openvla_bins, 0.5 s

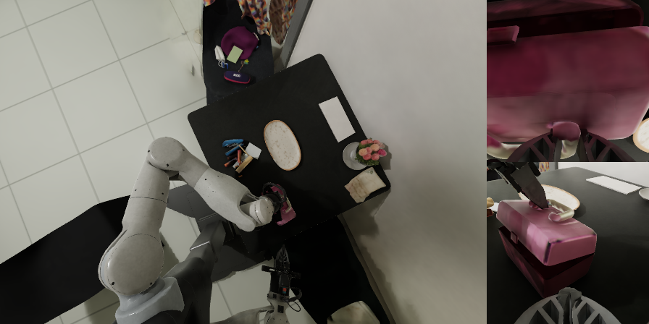R 157 346 812, 18 -86 47, 98 20 -1, 0. L 156 145 836, 48 -8 87, -35 -93 11, 8. Camera 940, 1 -7 -100

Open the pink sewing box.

109 105 142 141 131 130 0 137 124 124 102 79 131 0
